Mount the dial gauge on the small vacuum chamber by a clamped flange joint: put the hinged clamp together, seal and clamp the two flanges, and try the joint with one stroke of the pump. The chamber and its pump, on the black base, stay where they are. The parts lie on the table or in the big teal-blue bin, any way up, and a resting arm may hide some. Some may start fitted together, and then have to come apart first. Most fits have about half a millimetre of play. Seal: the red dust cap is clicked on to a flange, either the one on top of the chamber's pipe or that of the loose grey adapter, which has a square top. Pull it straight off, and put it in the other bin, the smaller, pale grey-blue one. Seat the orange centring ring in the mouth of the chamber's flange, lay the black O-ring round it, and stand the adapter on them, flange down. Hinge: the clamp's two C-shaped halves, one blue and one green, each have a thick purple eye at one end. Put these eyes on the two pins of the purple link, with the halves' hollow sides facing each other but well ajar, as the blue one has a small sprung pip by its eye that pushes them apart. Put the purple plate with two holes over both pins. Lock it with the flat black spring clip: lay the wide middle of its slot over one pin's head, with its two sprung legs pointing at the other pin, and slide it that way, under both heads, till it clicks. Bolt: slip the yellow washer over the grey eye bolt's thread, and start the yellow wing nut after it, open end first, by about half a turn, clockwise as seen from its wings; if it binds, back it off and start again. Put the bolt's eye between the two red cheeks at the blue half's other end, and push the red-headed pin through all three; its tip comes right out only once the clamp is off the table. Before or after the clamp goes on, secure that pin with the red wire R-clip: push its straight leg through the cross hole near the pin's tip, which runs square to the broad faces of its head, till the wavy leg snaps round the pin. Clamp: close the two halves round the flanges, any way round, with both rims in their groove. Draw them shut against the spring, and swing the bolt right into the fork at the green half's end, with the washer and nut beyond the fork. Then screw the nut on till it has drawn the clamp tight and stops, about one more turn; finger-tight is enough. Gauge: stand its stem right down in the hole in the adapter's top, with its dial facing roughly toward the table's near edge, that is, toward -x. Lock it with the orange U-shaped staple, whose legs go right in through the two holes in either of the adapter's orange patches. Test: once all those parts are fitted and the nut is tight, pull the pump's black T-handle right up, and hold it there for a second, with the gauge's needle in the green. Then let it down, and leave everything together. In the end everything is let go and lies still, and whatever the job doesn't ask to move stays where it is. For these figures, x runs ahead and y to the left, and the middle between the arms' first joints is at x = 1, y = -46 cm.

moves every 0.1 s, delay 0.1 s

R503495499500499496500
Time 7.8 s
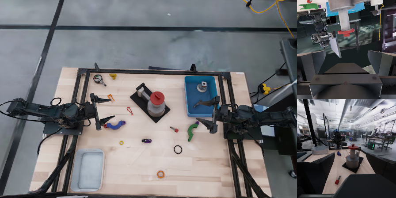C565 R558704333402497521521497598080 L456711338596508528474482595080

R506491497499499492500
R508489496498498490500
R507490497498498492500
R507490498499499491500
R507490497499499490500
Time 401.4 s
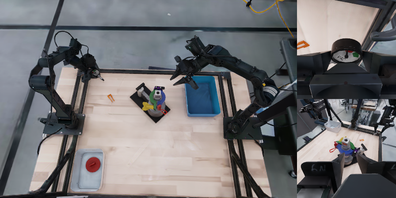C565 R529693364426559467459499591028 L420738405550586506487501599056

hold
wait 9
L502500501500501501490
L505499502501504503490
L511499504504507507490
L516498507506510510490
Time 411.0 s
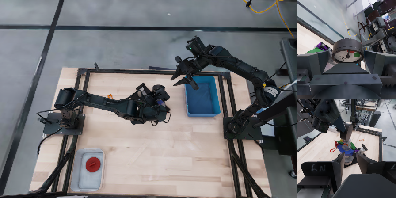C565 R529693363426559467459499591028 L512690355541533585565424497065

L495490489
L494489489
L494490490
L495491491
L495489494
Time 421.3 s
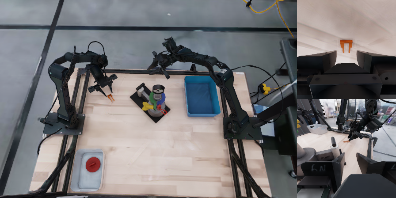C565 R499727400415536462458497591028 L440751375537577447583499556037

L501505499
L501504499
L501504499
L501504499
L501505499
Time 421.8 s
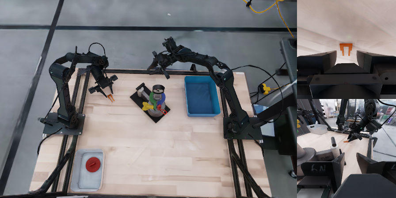C565 R499727400415536462458497591028 L440753375537577447583499556037

L500505499
L500505499
L501505499
L501505499
L501503499
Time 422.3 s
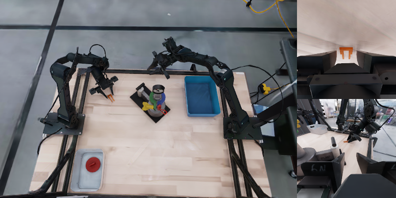C565 R499727400415536462458497591028 L441755375537577447583499556037

hold
hold
hold
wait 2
L499501500500500500464
L499501500500500500464
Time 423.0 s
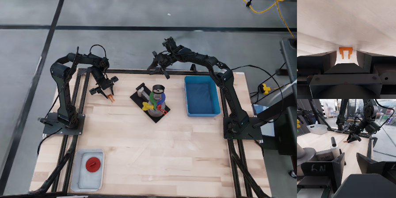C565 R499727400415536462458497591028 L441755374537576447583499556024

L500500500500500501476
L501498501501500500478
L499499501501501501478
L499500500500500500478
R503496496500498500500 L500496500
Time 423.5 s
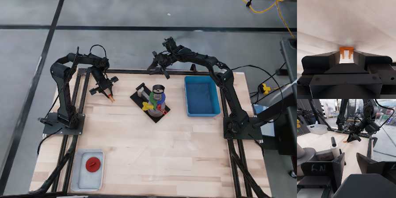C565 R499727400415536462458497591028 L441755374537576447583499556023

R506494492500497500500 L500492500
R507491489500497500500 L500489500
R508492489500497500500 L500489500
R508492490500496500500 L500489501
R507492490500496500500 L500489500
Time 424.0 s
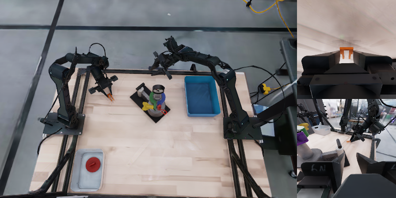C565 R502723395417536457453498588028 L440751374536577447583499556023

R507491490500497500500 L500488500
R506494493 L500492500
R506494492500497500500 L504491499500499500490
R507492491500497500500 L507489498500497500490
R508491490500496500500 L509486498500496499490
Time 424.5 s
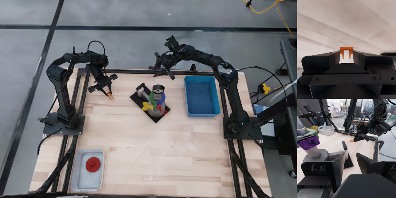C565 R505720392419536453449498586028 L441747374537577448582499557023

R507492490500496501500 L508487497500496499490
R507491490500496501500 L508487496500497500490
R507491489500497500500 L508487497500497500490
R507490489500497500500 L509487497500496499490
R505494492 L506491498500497499490
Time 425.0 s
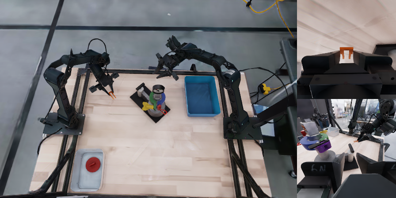C565 R508715386422536448444499583028 L445741372540577450579499562023

R506494493500498500500 L507492498500497500490
R507493491500497500500 L510491496500496500490
R507491490500496500500 L512490496500495499490
R507491491500496501500 L512490496499494499490
R507491490500497500500 L511490496499495500490
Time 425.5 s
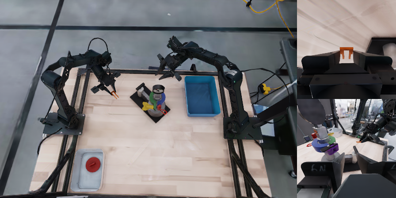C565 R512711381425535444439499580028 L450737371544577453573499568023

R507492489500497500500 L512490495500495499490
R507491490500497500500 L512490496500495499490
R506494492500497500500 L509492497500496499490
R506493492500497500500 L509492498500496500490
R507492491500497500500 L511491497500495500490
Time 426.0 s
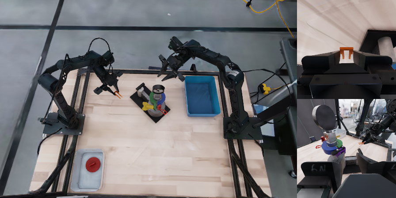C565 R515708377428536440435499576028 L455733369547577456568500573023

R508491490500497500500 L512490496500494499490
R507492490500497500500 L512490496500495499490
R507491490500497500500 L511490495499495499490
R507491490500497501500 L512489496500495499490
R507491490500497501500 L512489496500495500490
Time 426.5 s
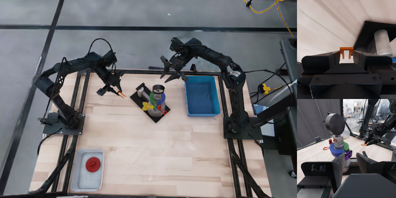C565 R518703372432536436431499573028 L461728367552576461561500580023

R505494492500497500500 L509492496500496500490
R503497496 L508492497500496500490
L510491497500495499490
L512490496500495499490
L511490496500494500490
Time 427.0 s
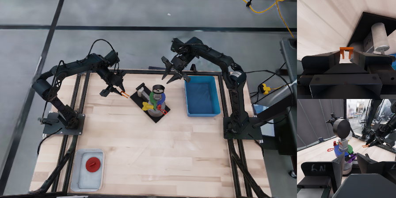C565 R520701369433535434429498571028 L466725365554576465554500584023

L511490495500495500490
L511490496500495499490
L511490496499495499490
L509492497499496500490
L509492497500496500490
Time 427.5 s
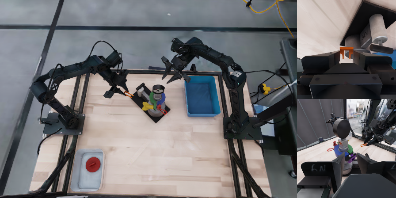C565 R520701370433535434429498571028 L471721363557576470547500588023

L510491496500495499490
L511490496500495499490
L512490496500495500490
L512489497500495500490
L511489496500495500490
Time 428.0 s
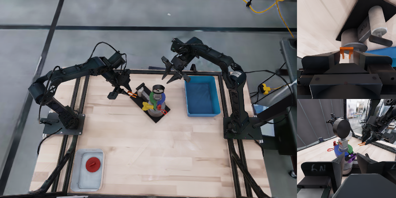C565 R520701370433535434429498571028 L477717361559577475539500592023

L511489496500494499490
L508492497500496499490
L508492497500496499490
L510491496500496500490
L512490496499495500490
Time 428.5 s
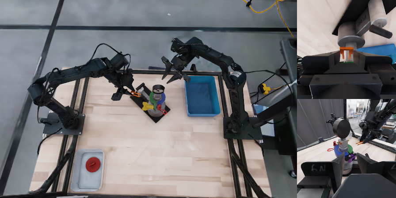C565 R520701370433535434429498571028 L481713359561577480531500595023

L511490496499494500490
L511490496499494499490
L511489496500495499490
L511489496500496499490
L509492497500496500490
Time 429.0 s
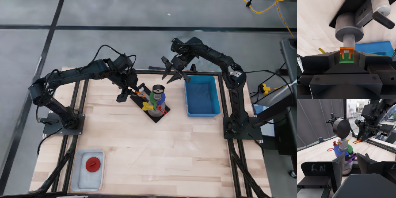C565 R520701370433535434429498571028 L487709357563577486523500597023

L508493497500496500490
L507494498500496500490
L507493498500497499490
L506494498500497500490
L506494498500497500490
